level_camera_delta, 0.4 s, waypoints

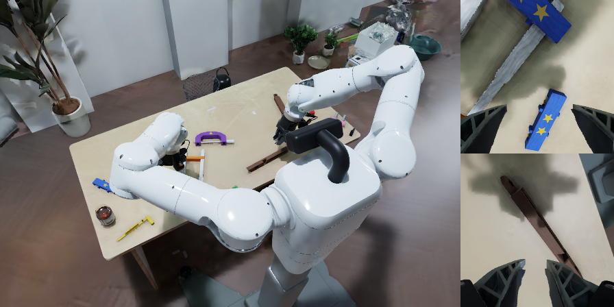R 190 996 860, -26 97 1, -1 0 -100, 21. L -239 1020 718, -17 99 0, -76 -13 -64, 66. Camera 1099, 0 78 62, 100 0 0

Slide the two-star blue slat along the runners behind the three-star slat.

R500500500500500500499 L449504539497539483501
